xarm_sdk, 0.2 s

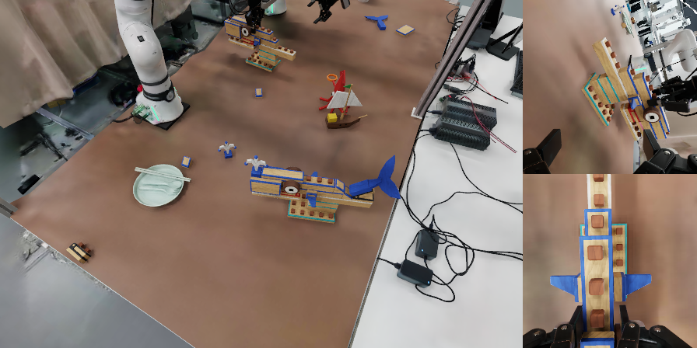R 157 13 172, 1 0 -100, -5 -100 0, 42. L 336 270 166, -36 -86 -36, -42 -19 89, 88. Camera 838 -1160 901, -28 50 -82, 88 48 -1
right.set_servo_cartesian([156.7, 12.6, 172.4, 180.0, -0.4, -3.0])
right.set_gripper_position(403)
left.set_servo_cartesian([336.0, 270.2, 166.2, 111.9, -16.9, -29.1])
left.set_gripper_position(844)

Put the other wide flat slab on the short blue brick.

right.set_servo_cartesian([157.6, 12.7, 171.9, 179.9, -0.4, -3.0])
right.set_gripper_position(404)
left.set_servo_cartesian([360.6, 293.1, 171.2, 116.0, -16.8, -34.7])
left.set_gripper_position(850)
